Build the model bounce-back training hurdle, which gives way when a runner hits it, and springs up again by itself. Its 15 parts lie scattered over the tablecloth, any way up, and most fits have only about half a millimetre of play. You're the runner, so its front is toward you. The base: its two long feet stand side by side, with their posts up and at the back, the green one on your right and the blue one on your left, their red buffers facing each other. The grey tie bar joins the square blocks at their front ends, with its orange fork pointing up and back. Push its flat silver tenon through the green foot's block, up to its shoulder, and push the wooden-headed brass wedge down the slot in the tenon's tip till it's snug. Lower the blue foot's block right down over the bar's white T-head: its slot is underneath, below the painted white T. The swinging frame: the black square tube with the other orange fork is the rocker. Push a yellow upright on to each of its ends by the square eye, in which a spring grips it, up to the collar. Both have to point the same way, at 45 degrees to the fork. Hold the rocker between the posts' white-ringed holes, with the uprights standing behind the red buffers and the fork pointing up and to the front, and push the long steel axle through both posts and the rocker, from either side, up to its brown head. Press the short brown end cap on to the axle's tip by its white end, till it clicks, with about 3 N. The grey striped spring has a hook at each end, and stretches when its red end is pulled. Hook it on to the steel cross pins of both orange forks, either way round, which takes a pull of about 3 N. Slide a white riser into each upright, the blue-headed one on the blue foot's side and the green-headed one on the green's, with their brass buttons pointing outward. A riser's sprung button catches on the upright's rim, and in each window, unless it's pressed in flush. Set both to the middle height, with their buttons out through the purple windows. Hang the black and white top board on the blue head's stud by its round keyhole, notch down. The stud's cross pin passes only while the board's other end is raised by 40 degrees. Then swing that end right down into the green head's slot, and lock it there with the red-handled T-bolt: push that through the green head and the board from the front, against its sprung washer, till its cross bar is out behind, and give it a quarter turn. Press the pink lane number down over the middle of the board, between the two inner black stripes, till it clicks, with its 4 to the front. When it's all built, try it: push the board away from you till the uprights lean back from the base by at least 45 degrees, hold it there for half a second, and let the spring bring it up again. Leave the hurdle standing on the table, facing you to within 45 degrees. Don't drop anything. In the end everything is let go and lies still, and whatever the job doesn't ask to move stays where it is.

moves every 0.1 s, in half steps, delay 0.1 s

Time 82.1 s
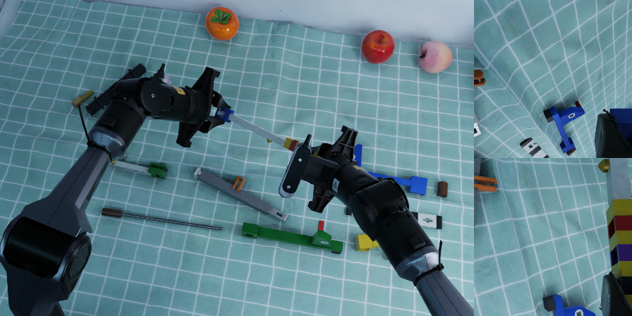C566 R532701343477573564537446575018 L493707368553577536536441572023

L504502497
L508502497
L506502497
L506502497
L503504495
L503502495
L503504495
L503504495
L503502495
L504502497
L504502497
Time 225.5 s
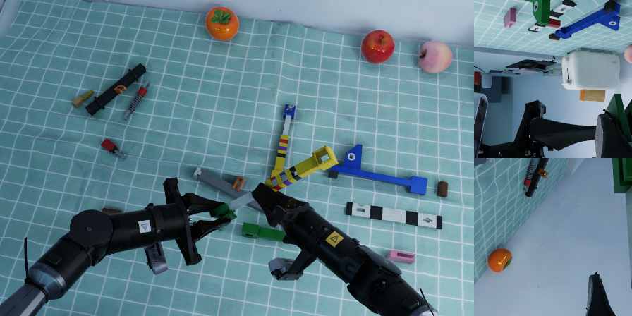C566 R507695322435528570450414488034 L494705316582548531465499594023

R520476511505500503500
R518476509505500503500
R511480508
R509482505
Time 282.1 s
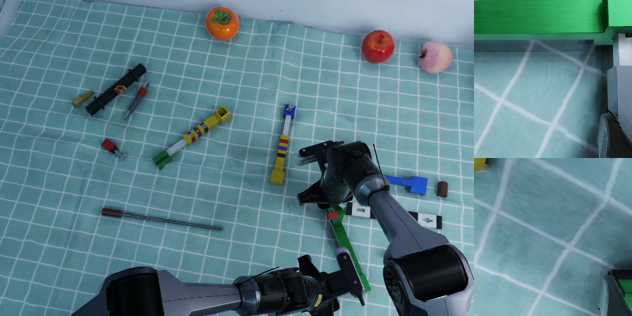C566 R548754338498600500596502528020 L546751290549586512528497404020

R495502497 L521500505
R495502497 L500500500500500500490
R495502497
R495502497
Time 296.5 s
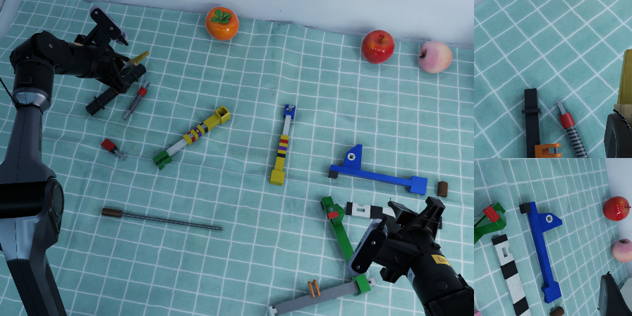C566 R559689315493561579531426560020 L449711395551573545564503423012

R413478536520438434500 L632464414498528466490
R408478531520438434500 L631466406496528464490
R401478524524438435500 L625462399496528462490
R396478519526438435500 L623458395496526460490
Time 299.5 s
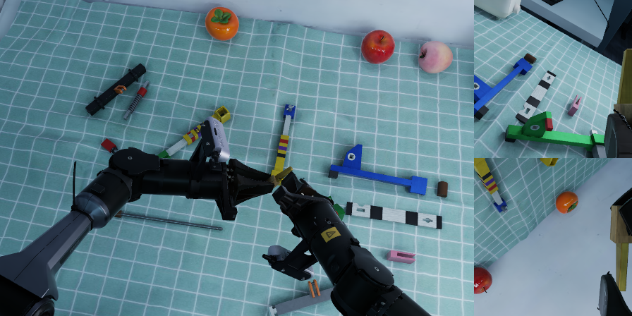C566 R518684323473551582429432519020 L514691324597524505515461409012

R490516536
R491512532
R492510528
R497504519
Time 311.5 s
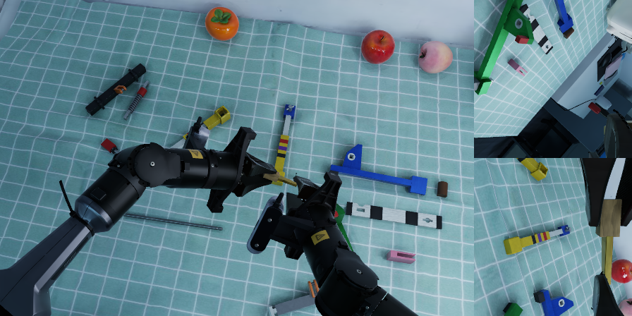C566 R524684323486558580539429559028 L513689329579556523534428560012

R590470583489518484500
R588504593479516473500
R587536597471510468500
R589554599467506469500
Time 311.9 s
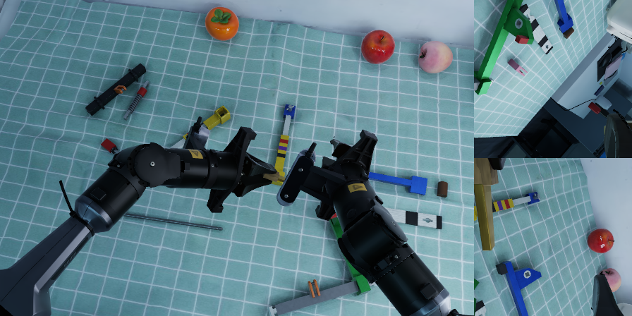C566 R539679337500564577539429559028 L513689329579556523534428560012

R588568591465502473500 L514518486503514508490
R584576584464498477500 L527536469509528517490
R569594564463498484500 L544564446515546528490
R557610550461498486500 L555586424518562538490
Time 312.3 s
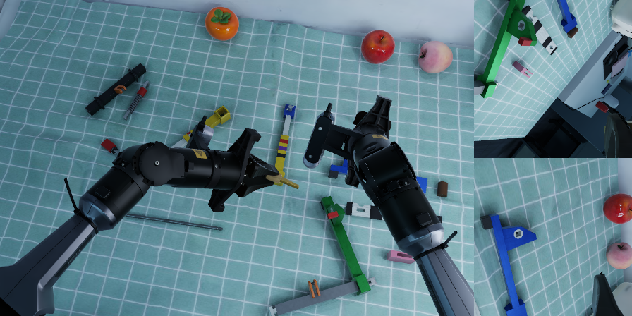C566 R553691351512577562529437572028 L515691328579559520540427555012

R546628531460498488500 L555596412521570541490
R540638522460498490500 L548598409523574541490
R540640512460500492500 L540596408523574539490
R541640503461500494500 L534596407522574537490
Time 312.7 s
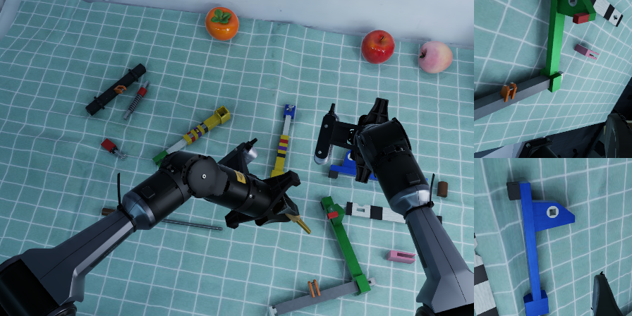C566 R560713356517589543524454585028 L524705315569573501570434527012

R541636493461502494500 L526594409522576537490
R540630487461500496500 L518592410522576535490
R534606484467502497500 L518584422526574532490
R528584485473502498500 L519578432529574528490
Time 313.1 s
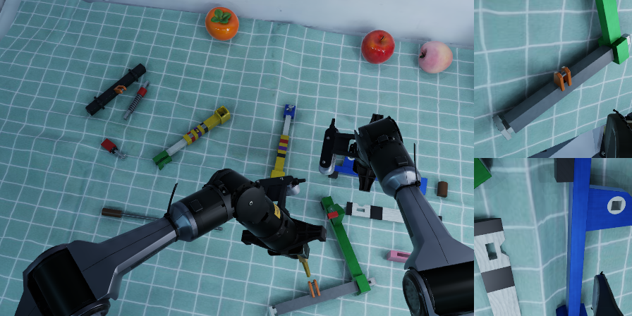C566 R566735355520595524522472593028 L530719301551585486584448487012

R519548491486502500500 L540560461539568518490
R512522496494502501500 L558546484546566507490
R508510499 L580528505552562498490
R508508501 L596516515555560489490
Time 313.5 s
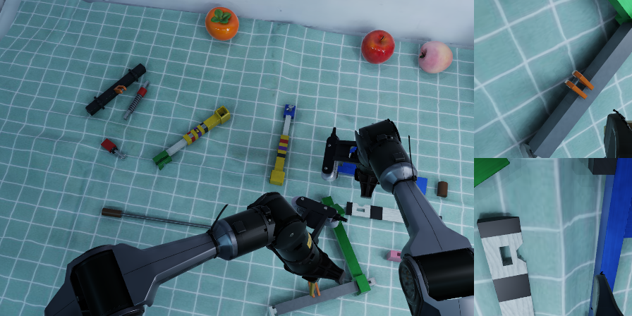C566 R568742353520597516522479595028 L537728295539592488575462446012

R508506501 L605508513559558486490
R508506499 L609504509560558484490
R506506499 L605504499556554485490
R504506499 L602504494555552487490
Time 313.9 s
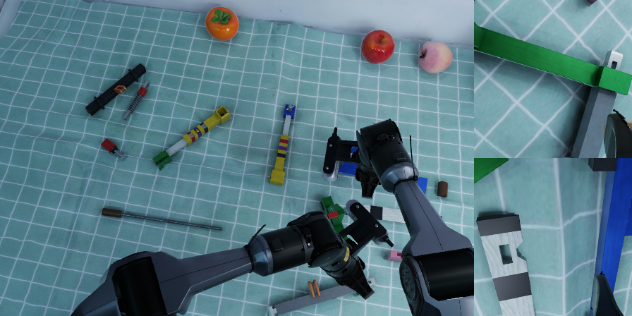C566 R568742353520597516523480595028 L555730298545589503550478416012

R502506500 L577516489543540491490
L553528489531530493490
L529532491518518497490
L515532493510510498490
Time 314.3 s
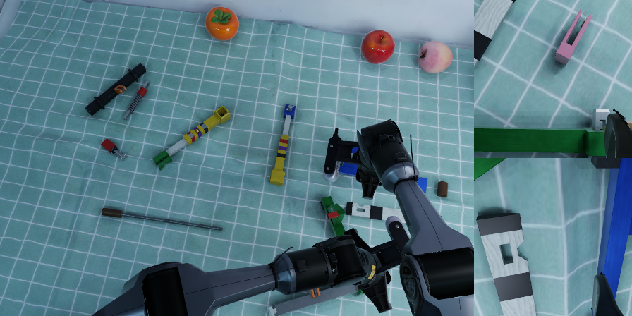C566 R569743353520597515523480595028 L567732297552584512530495405012

L505524491504506501490
L500518490
L500514490
L500512490
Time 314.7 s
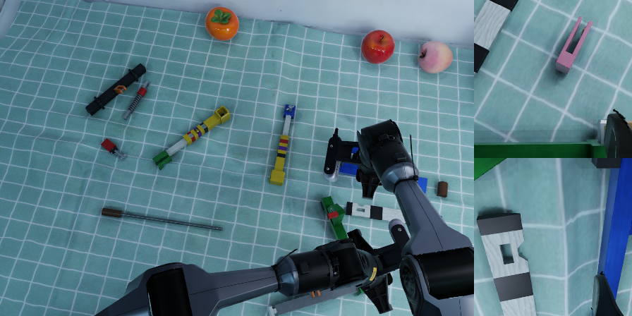C566 R569743353520597515523480595028 L568734297554583513528497404012

L498512488
L498510490
L499506494
hold
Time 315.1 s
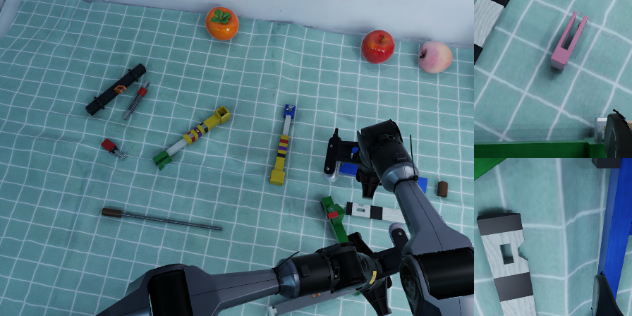C566 R569743353520597515523480595028 L568736296553584513527497404012

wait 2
L498504498
L493510495
L493508495
L497500496
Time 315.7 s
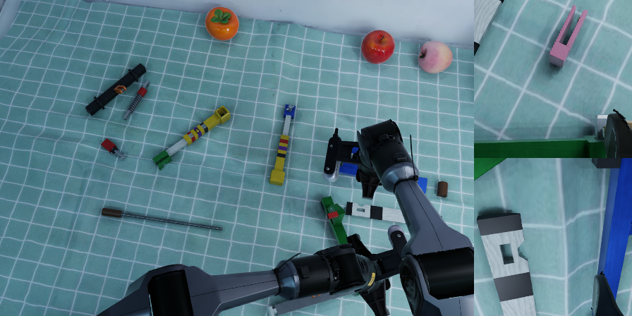C566 R569743353520597515523480595028 L567738296552584512527498404012

L502490500
L502488500
L502488500
L502488500
L502488500
L502490500
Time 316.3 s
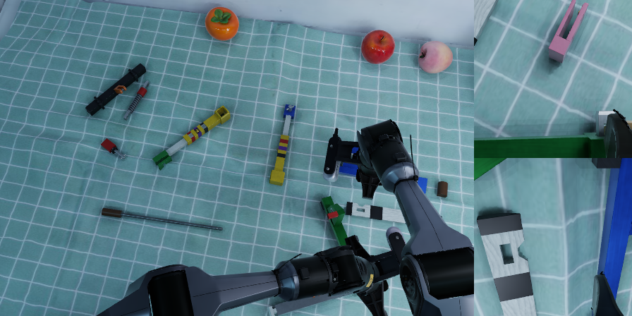C566 R569743353520597515523480595028 L567738295552585512526498404012

L502494500
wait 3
L500500500
L500504500
L500506500
L498510500
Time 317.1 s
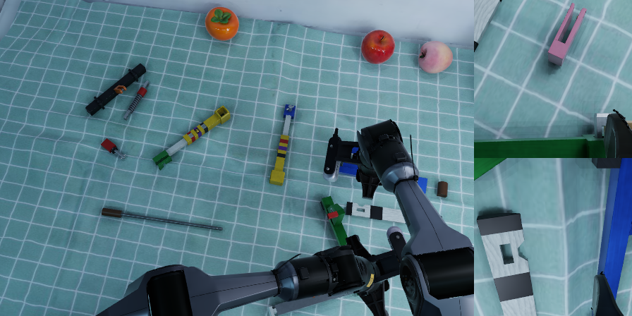C566 R569743353520597515523480595028 L567738295553584513526498404012

L496512499
L496514499
L496510499
L498510498
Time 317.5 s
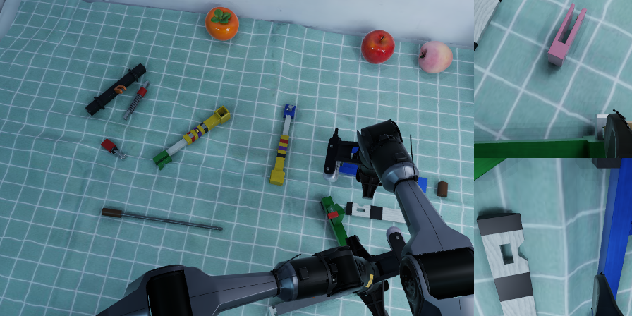C566 R569743353520597515523480595028 L567738295553584513526498404012

L498510500
L498510500
L498510500
L498510498
L498508498
L498508500
L498508500
L498508500
L498506500
L498506500
L498506500
L498506500
L498506500
L500500500
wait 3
L498500498
L498498498
L496500499
L496500499
L496502499
L496504499
L496508499
L496512499
L496512499
L496510499
L496510499
L496510499
L496510499
L496510499
L496510499
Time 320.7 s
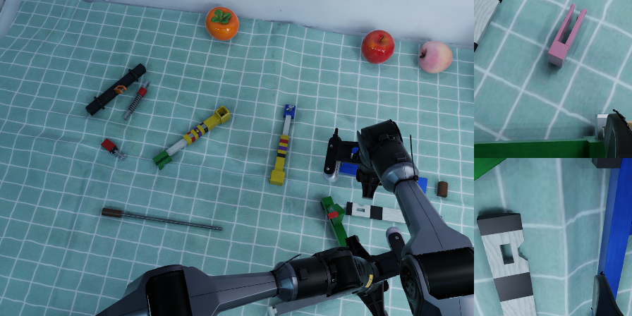C566 R569743353520597515523480595028 L567738295554583513526498404012

L496510499
L496506499
L498502498
L498500498
L498498498
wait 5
L502492500
L502488500
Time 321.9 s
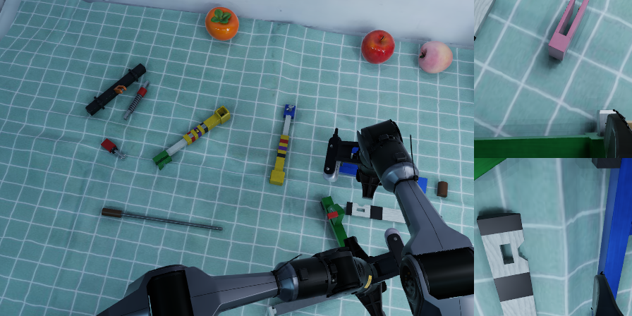C566 R569743353520597515523480595028 L566740295552585513526498403012

L502488500
L502490500
L502490500
L502490502
L502492500
L502492500
L502492502
L502496500
hold
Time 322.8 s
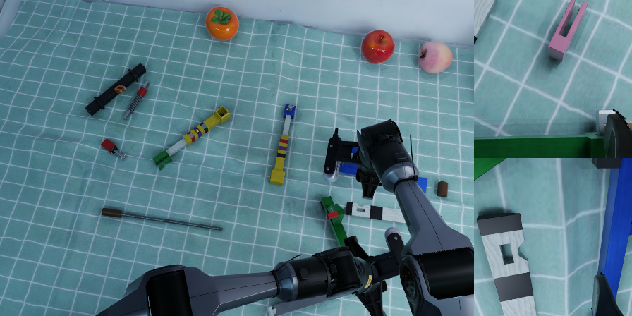C566 R569743353520597515523480595028 L566739295552584513526498404012

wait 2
L502506502
L502510502
L502514500
L502520500
L502526500
L500526500
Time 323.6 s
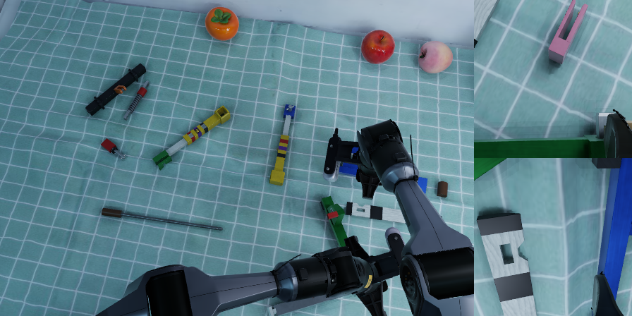C566 R569743353520597515523480595028 L567739295553584513526498404012

L500528500
L500530500
L500532500
L500534500
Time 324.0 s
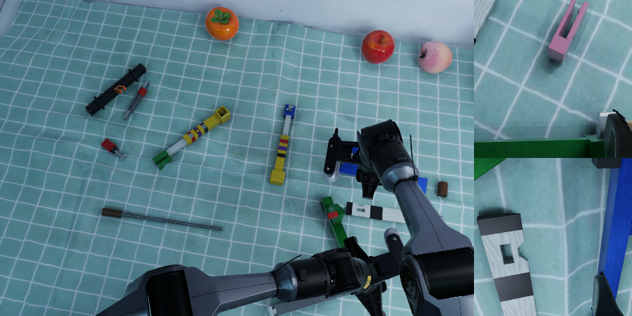C566 R569743353520597515523480595028 L566740295553584513526498404012

L500532500
L500530500
L500526500
L500524500
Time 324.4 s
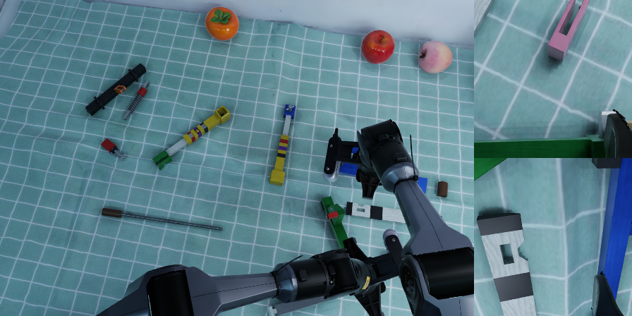C566 R569743353520597515523480595028 L566741295553584513526498403012

L500524500
L500524500
L500520500
L500514500
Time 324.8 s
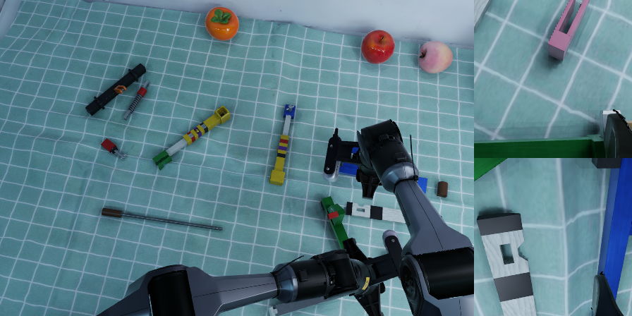C566 R569743353520597515523480595028 L567742295553584513526498403012

L500514500
L498514500
L496516499
L494518499499500504490
L491522497499500506490
L488524498499500506490
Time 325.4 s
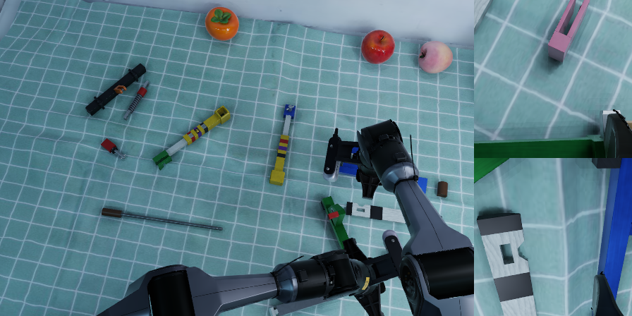C566 R569743353520597515523480595028 L567742295554583513526498404012

L486526498497500509490
L484530499498500511490
L482532499498500511490
L479534497498500512490
L479534497498500512490
L479534497498500512490
L479534497496500513490
L479534497496500513490
L479534497498500512490
L479534497498502512490
L479534497498500512490
L479534497498500512490
L479534497498500512490
L479534497496502513490
L479534497496502513507
L479534497498502512500
L479534497498500512500
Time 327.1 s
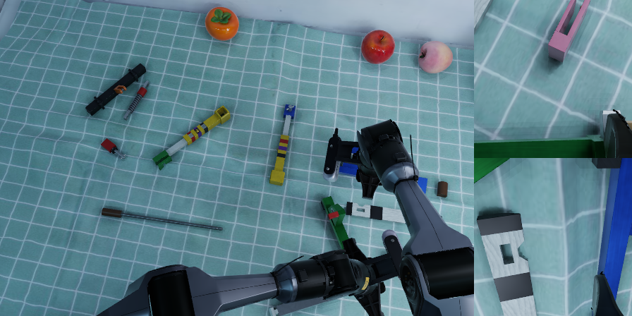C566 R569743353520597515523480595028 L567742295554583513527498404013

L479534497496500513500
L479534497496500513500
L479534497498500512500
L479534497498500512500
L479534497498500512500
L479534497496500513500
L479534497496500513500
L479534497498500512500
L479534497498500512500
L479534497498500512500
L479534497496500513500
L479534497496500513500
L479534497498502512500
L479534497498502512500
L480538499498500512500
L480542501496500513500
L480544501496500513500
L480548501498502512500
L480548501498500512500
L480546501498500512500
L480544501496500513500
L480544499496500513500
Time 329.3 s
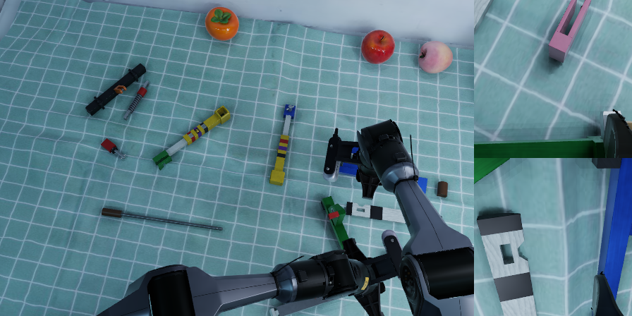C566 R569743353520597515523480595028 L567742296554583513527498404013

L480544501496500513500
L480546501496500513500
L480546501496500513500
L480544499498500512500
L480544499498500512500
L478544502496500513500
L478546500496502515500
L478544500498502514500
L490516502499500504500
L505488503501500496500
L502492502501500496517
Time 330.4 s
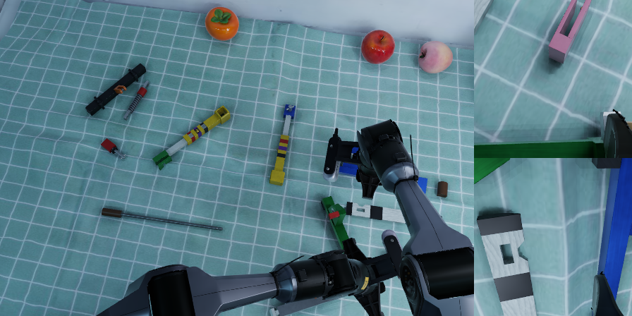C566 R569743353520597515523480595028 L567743296555582513527498404013

L500496502500500498517
L498496502500500500510
L496492503
L498490502
